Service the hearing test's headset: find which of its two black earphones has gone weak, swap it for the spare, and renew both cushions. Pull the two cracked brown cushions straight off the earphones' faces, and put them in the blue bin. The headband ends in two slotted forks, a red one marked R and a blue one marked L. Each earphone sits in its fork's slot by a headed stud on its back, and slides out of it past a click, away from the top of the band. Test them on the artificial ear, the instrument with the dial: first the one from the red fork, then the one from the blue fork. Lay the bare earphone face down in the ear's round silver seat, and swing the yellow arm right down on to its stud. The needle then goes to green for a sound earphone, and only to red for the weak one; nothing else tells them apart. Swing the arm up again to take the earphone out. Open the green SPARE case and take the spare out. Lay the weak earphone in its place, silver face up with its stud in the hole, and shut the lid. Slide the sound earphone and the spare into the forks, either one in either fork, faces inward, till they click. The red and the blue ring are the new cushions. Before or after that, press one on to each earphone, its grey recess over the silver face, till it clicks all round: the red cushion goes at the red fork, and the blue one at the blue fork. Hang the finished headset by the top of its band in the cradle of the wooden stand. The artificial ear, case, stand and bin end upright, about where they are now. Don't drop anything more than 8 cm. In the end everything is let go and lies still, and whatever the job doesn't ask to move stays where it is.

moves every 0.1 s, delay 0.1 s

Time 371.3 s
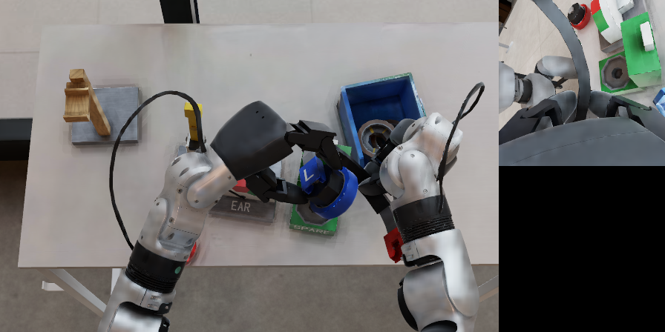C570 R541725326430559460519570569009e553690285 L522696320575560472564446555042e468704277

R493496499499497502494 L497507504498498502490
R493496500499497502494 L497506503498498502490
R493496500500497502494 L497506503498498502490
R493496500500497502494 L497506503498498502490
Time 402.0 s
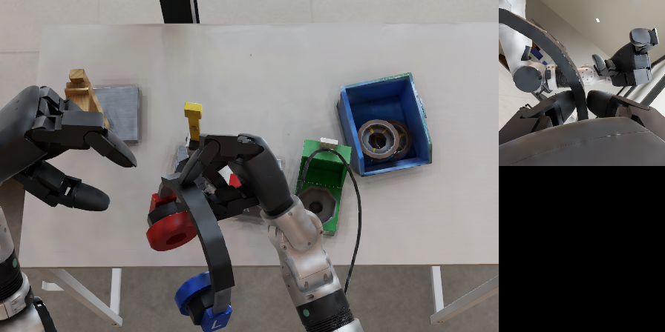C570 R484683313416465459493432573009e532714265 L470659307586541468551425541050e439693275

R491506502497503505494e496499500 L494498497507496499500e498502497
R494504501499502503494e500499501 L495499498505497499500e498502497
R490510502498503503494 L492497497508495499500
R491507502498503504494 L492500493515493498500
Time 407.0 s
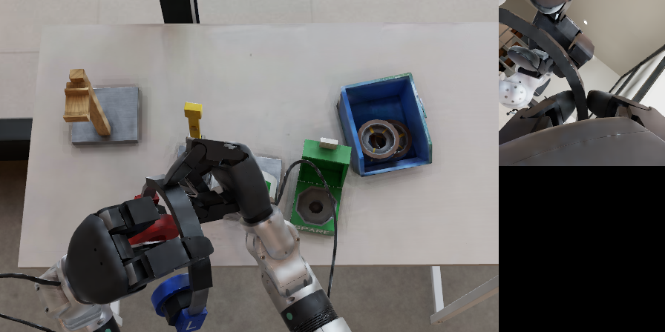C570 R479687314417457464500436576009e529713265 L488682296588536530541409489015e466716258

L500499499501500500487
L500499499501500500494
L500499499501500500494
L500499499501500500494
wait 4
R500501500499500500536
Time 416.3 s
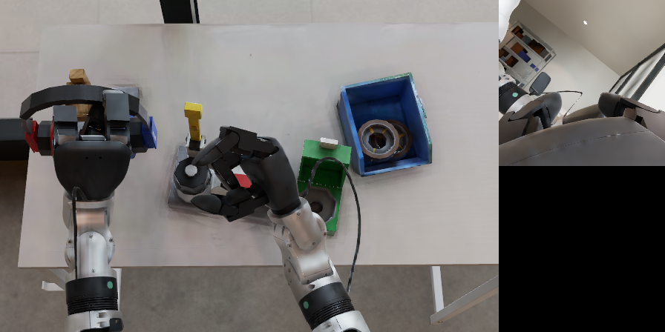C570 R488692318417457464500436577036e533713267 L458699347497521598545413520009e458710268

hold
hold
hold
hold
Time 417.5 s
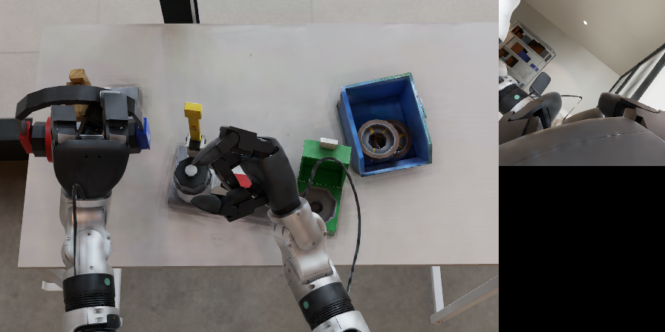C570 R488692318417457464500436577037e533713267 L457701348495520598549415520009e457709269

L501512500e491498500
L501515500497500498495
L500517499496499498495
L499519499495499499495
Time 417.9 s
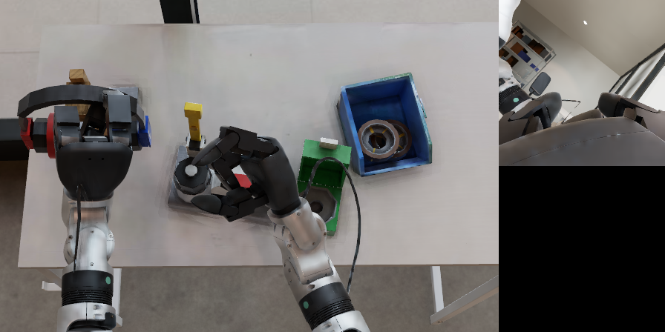C570 R488692318417457464500436577037e533713267 L458702349495518598551416518009e456708270

L498520499495499498495
L498520499495499498495
L498510498
L499504499
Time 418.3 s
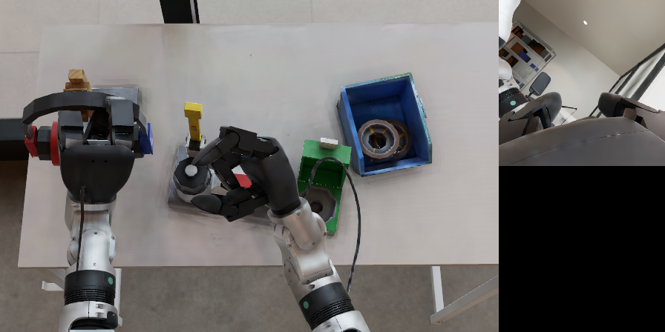C570 R488692318417457464500436577037e533713267 L457707349495522597550416522009e456708270

L499503499
L499502499
L500502499
L500502499
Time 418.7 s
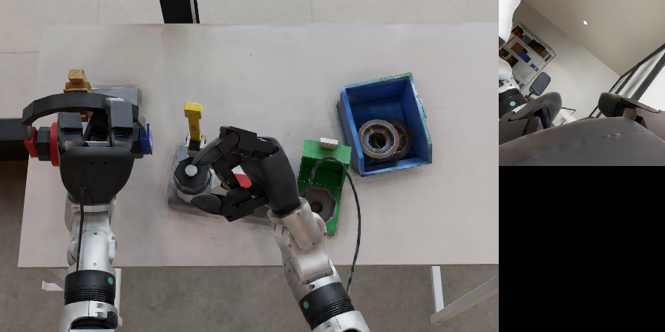C570 R488692318417457464501436577037e533713267 L457707349495522597550416522009e456708270

L500502499
L500502499
L500502500
L500502500
L500502500
L500502500
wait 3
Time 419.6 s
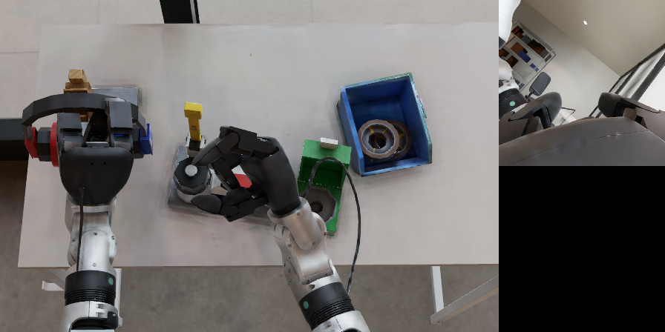C570 R488692318417457464501436577037e533713267 L457707349495522598549415521009e456708270

hold
hold
R508504498499502495500 L500501500499500500538
R517508497499503491500 L500501500499500500538
R526512494499505485500 L501500500500500500529
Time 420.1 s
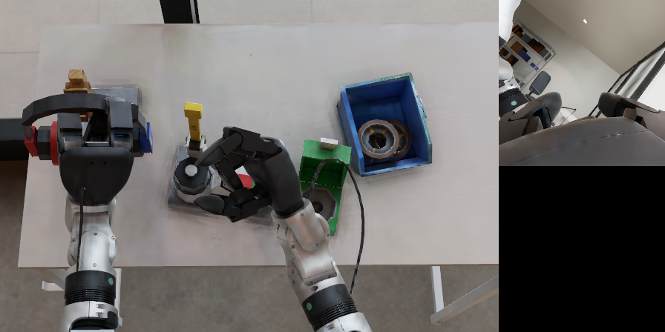C570 R491693318414460467500436577037e536714265 L457708349495524597549416523023e456708270

R530514493499505481500 L501497500501500500519
R521509494500504486500 L500497500501500501513
R522509495500504486500 L501495491501500501510
R528513495499506484500 L501494482501500500508
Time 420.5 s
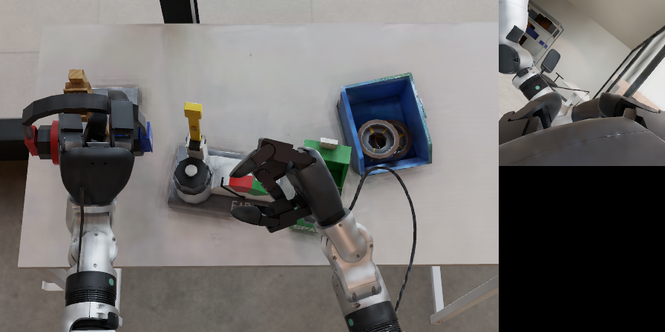C570 R499697316407476471492437578037e546715260 L457709348495524597548416524036e456709268

R524511497499505487500 L502493486501500500506e490507484
R525510497500505487500 L505491484500502501506e487505482
R531513496499506483500 L506494478497502501506
R526512497499506486500 L506494482498502501505
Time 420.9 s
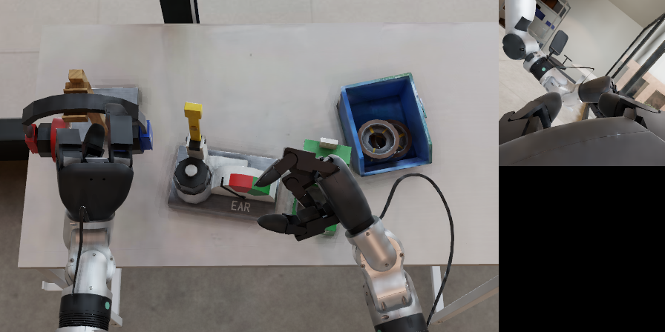C570 R509702314403495477484441579037e554714256 L458708340495527596550417526037e453712262

R526510497500506486500 L508495492494503504507
R532513496500507484500 L508503497488505507507
R527511497499506486500 L506505497489504506506
R528511497500506486500 L508507497488504507507
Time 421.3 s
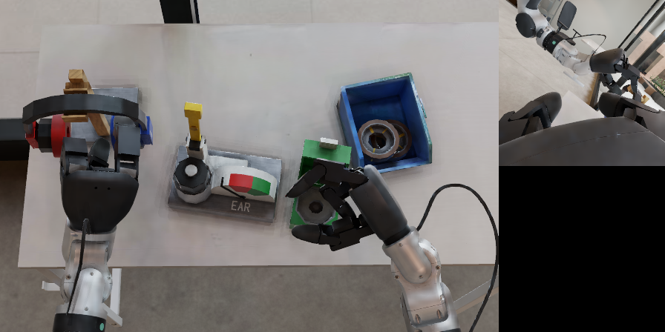C570 R518706312402511482479444580037e561712252 L460708338498536593555423531039e450713258

R533514496500507483500 L508509497486505508507
R528512497500506486500 L506507497489504507506
R529509497500506486500 L507507498488504507507
R534512496500507483500 L507509498485504508507
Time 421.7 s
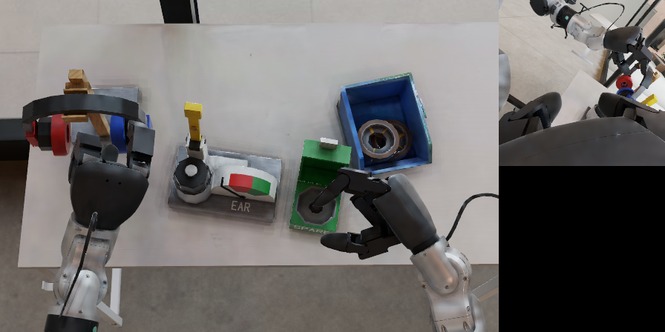C570 R526710311404526487474448582037e566709248 L463711338499550587562433539041e447711257

R529510497500506485500 L505506498489504506506
R530510497501506485500 L506505498489504505507
R535512496500507482500 L508506498486505507507
R530510497500507485500 L506504499489504506507
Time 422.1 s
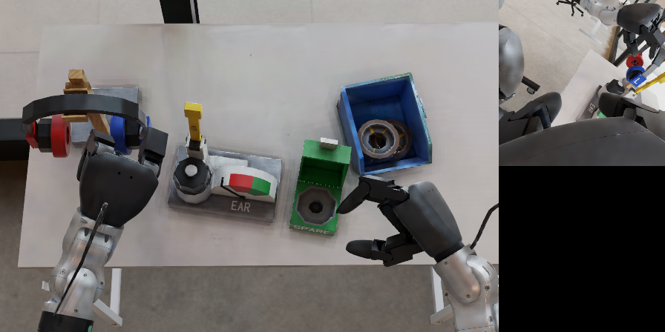C570 R536715309411544492470454584037e570706245 L466714337499564577570446546043e445710258

R528509498500506487500 L506505498488504506508
R529509498501506486500 L507507498486504507507
R525507498501505489500 L505504499489503505506
R516503500501504493500 L505505499488504505507e494491510
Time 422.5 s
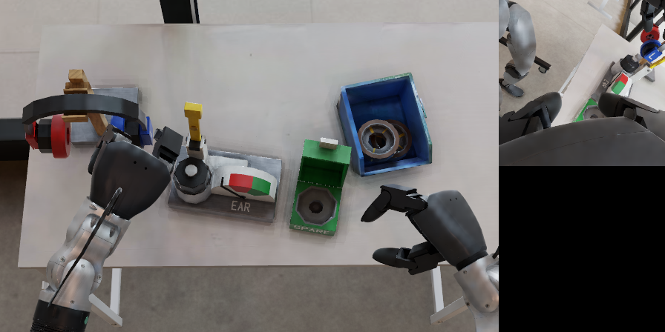C570 R543718308417556496467458585037e572704243 L469717336498575566577459549046e444707262

R510500501501503497500 L506507499485504507507e495489513
R509500500500503498500 L508510498482505509508
R509499500500503498500 L508513497481505508507
R508499500500503498500 L503509498487503506507
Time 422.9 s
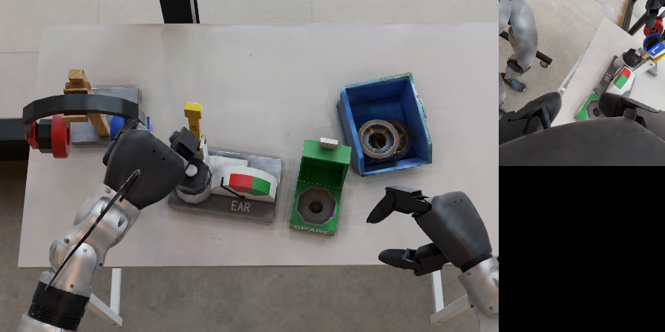C570 R544719308418557497468459585037e572704242 L473720336495586551584476549048e443704266

R506499501 L501507499489502505508
R503499501 L501506500490502505507
R502500500 L502505501490502505506
L501504500491501503506
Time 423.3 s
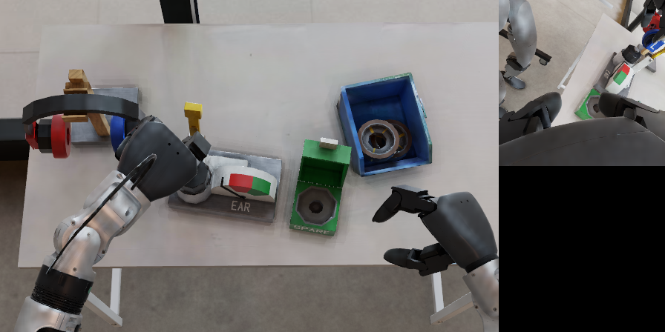C570 R545718309419558498469459586037e573703242 L475723335490591539587489548051e444702270

L502503500492502503507
L503503500491502503506
L504503501491502504506
L502502501494501502505
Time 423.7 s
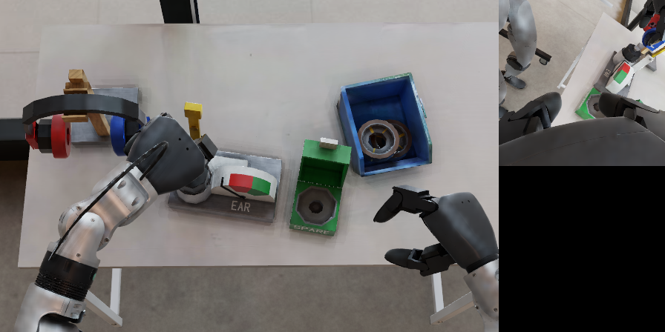C570 R545718309419558498469459586037e573703241 L477725335487595530589498545052e445700273

L499500501497500500505
L498498501499499499505
L499496502500499499505
L498496503501498499505
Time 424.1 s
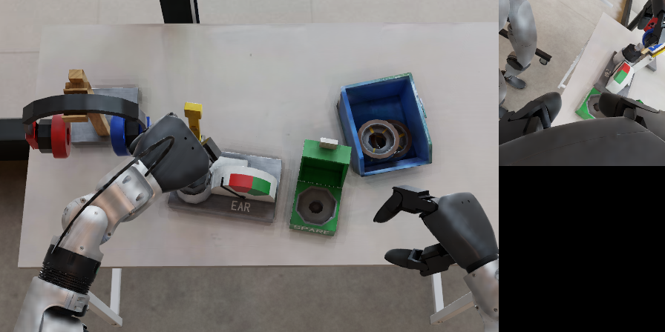C570 R545718309419558498469459586037e573703241 L477726334486595527589501545052e446699274

L499496503501498498505
L499496503501499498505
L499497502501499499505
L500499501500500500505
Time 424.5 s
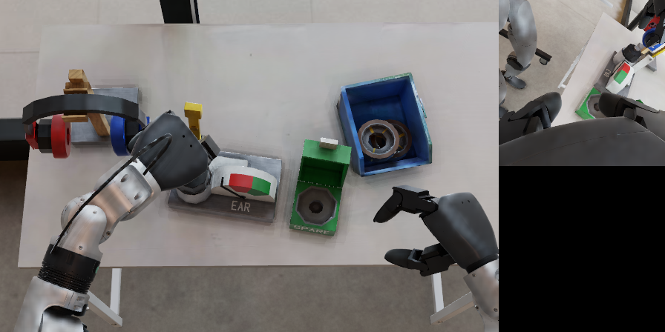C570 R545718309419558498469459586037e573703241 L477725335486595527589500546053e446699274

L500499501500500500505
L500500500500500500505
L500500500500500500505
hold
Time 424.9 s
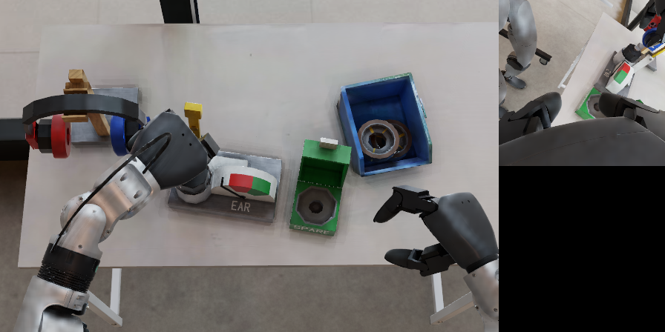C570 R545718309419558498469459586037e573703241 L477725335486595527589500546053e446699275

L505502500
L511503500
L516506500
L517508500
L510512501
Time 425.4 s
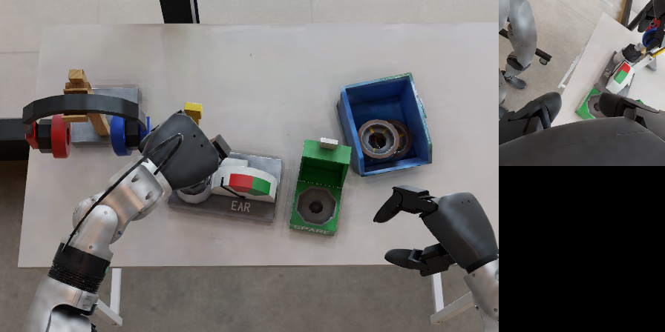C570 R545718309419558498469459586037e573703241 L482726335488596527589498545053e449700275

L503515501
L499516501
L499516500
L499514499
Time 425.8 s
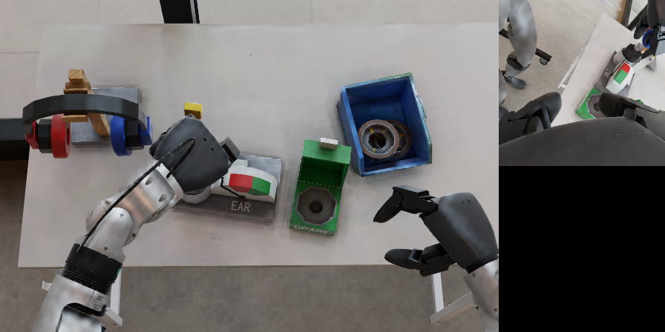C570 R545718309419558498469459586037e573703241 L483730335488595528589498546053e450701275

L499510499
L499509499
L499510499
L499511499
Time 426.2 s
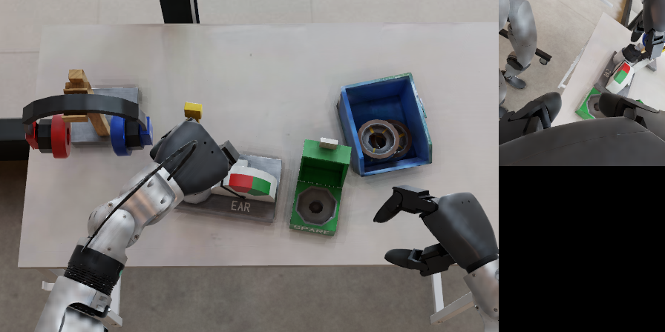C570 R545718309419558498469459586037e573703241 L483733335487595528589498546053e451702275

L500512499
L500509499
L499507498
L499504498
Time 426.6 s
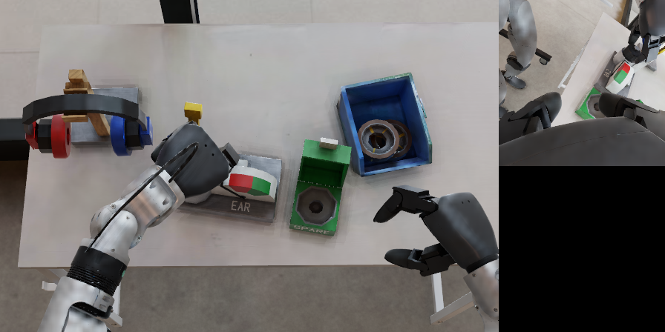C570 R545718309419558498469459586037e573703241 L483735335487595527589498546053e452702275

L499503498500500501470
L500503499500500501470
L500502499500500501478
L500502499500500501485
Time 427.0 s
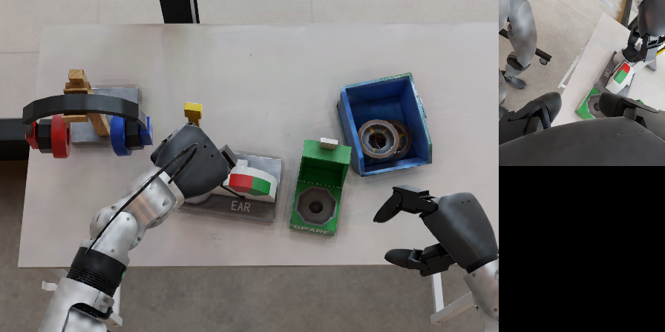C570 R545718309419558498469459586037e573703241 L483735335487595528589499546042e452702275

L500502499500501501485
L500502499500500500485
L500502499
L500502499
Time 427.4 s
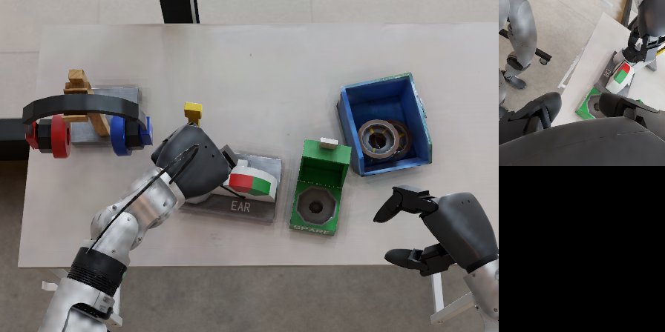C570 R545718309419558498469459586037e573703242 L483735335487595528589498546042e451702275

L500502499
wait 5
R492499505496500501506 L500491498
R484498510491500501506 L500480496
R476497513487500502509 L502466496500500494490
R473497513485501502508 L504457497502500487490
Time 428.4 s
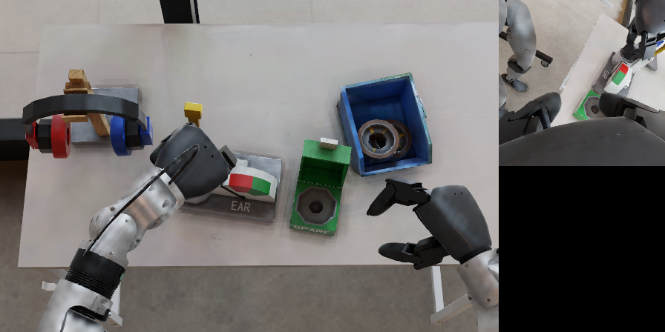C570 R541717312419558495469465588038e572703246 L483732334486595526589500546042e450702274

R473498513484501503507 L505454499504500484490
R469498515482501503509 L505456499505500481490
R465498517480502504509 L505460499505499479490
R473500511484501503508 L503471500504499484490
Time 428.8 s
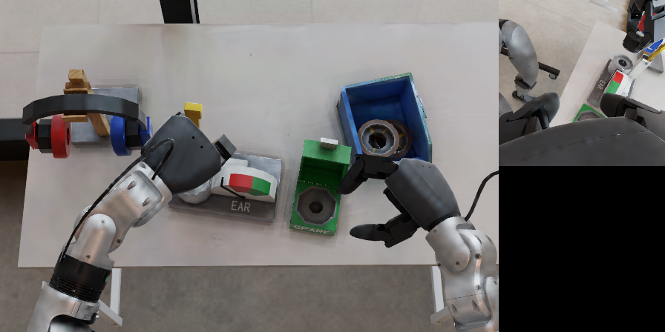C570 R531715318417555486471481594042e570703255 L484719333505595529586481547042e448703272

R473501510483501503510 L502480501504499483490
R470500513481501503509 L502487500504499481490
R474499512484501503508 L502490501504499484490
R475502512483501502510 L503489501505499483490
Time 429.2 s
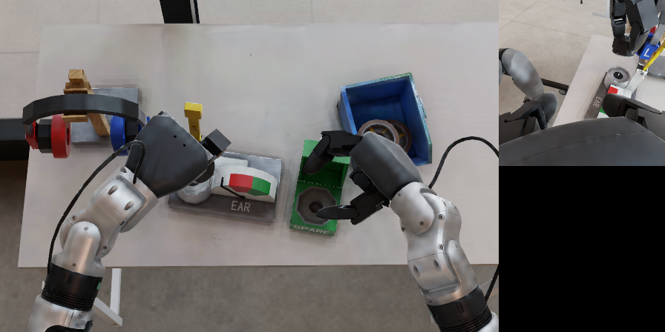C570 R521713323416549478473498596046e565702267 L485716332522592532580464548042e447705269

R470500514482501502509 L504489500506499480490
R474499512485500502508 L503491500504499483490
R476502511484501501509 L502491501504499484490
R474500512484500501509 L502492501504499483490
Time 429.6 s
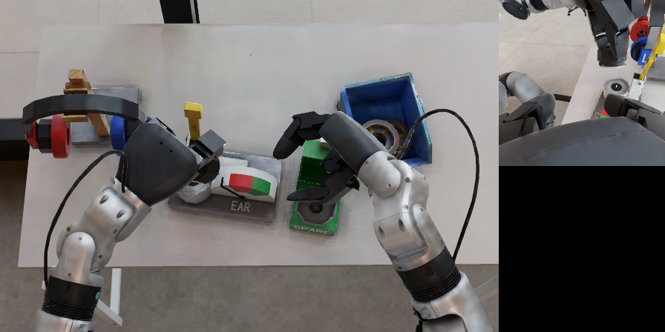C570 R512712328414541470475516595050e557698278 L486715331540584537570446547042e448707266

R473497513485500502508 L502493500504499484490
R479500510487500501509 L502492500504499485490
R482500508489500501508 L501492500504499486490
R483499507492500500507 L501493500503500487490
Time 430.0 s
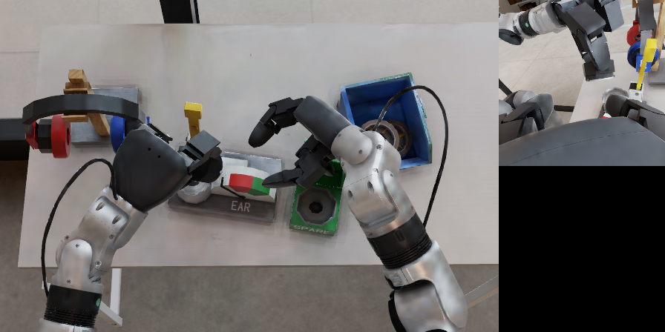C570 R505712332413536466475528593054e551695284 L486715331551576540561435546042e449709265

R486498506493499500506 L501494501503500488490
R488498504495499500506 L501494501502500491490
R492497501498499500505 L502494500503499486490
R493497499500498500505 L503493498504499480490
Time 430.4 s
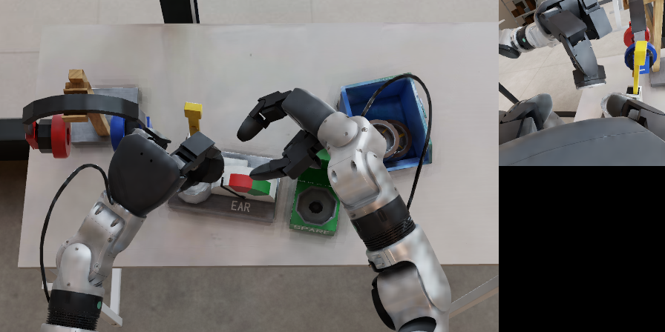C570 R503712333413533465477535591055e547692286 L487714331560569541552427545042e450710264

R494496499501498500505 L503493498505499476490
R495496500501498500505 L502493498505499476490
R495496500501498500505 L502493498505498475490
R495496500501498500505 L502494498504498475490
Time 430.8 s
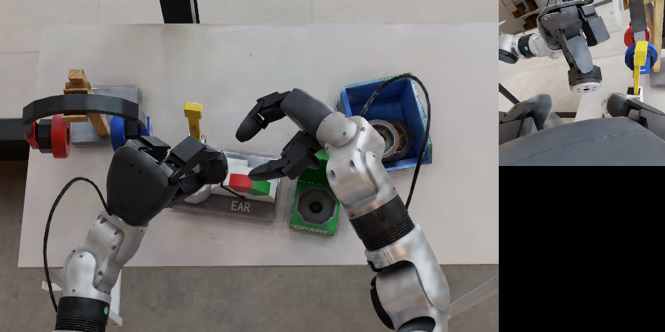C570 R502712333413533464476535591055e546692287 L488714329575547546529414541042e452712262

R495497499501498500505 L502494498504499477490
R497498499500498500505 L501495498504499480490
R498499500500499500505 L501494500503500487490
R499499500500499500505 L500493501503500494490
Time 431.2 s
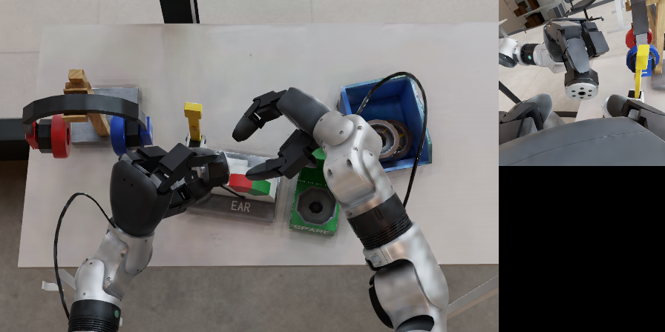C570 R501711333413533463475535590055e546692287 L489714328583528548508408539042e455712262

R500500500500500500505 L500493501502500497490
R500500500500500500505 L500494501
R500500500500500500505 L500494501
R500500500500500500505 L500494501
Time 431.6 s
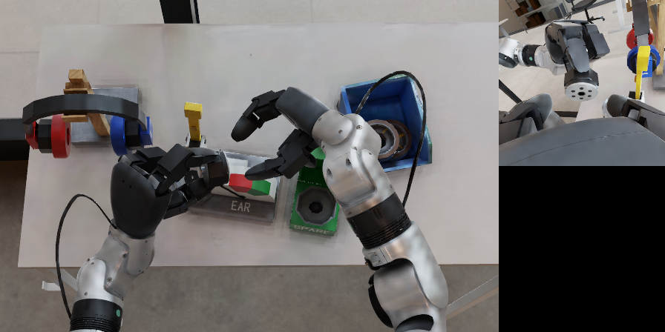C570 R501711333413533463475535590055e546691287 L489713329583526549507408539042e455712263

R500500500500500500505 L501495501
L501496501
L501497500
hold
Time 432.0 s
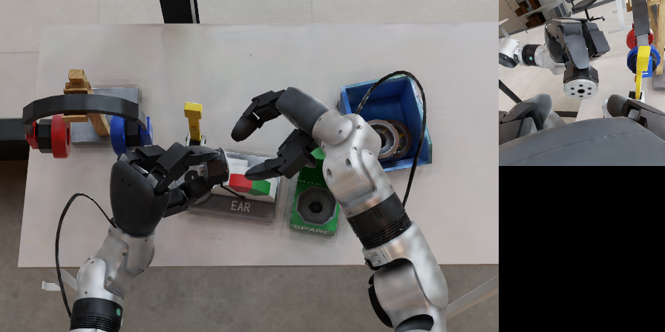C570 R501711333413533463475535590055e546691287 L489712329584525549506408538042e455712263

hold
hold
hold
R496500499
R493502498
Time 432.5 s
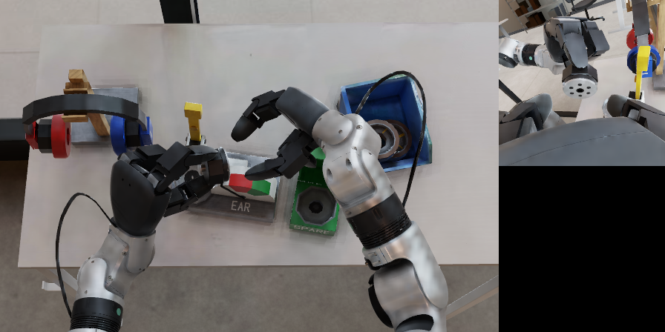C570 R501711333413533463474535590055e545692287 L489712329584525549506407537042e455712263

R489503496
R489504496500499500500
R491505495
R493506496
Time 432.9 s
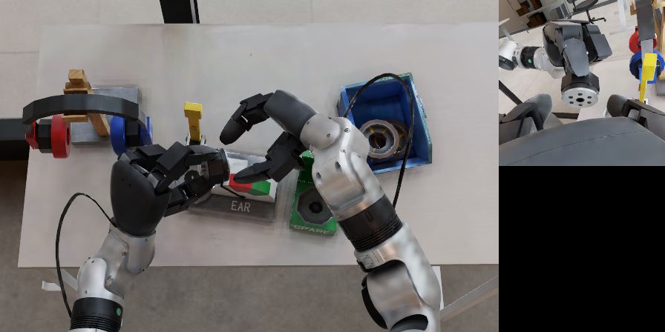C570 R497711332414533462473534590055e544692287 L489712329584525549506407537042e455712263

R496504497
R495504498
R495504497498500500500
R494505497
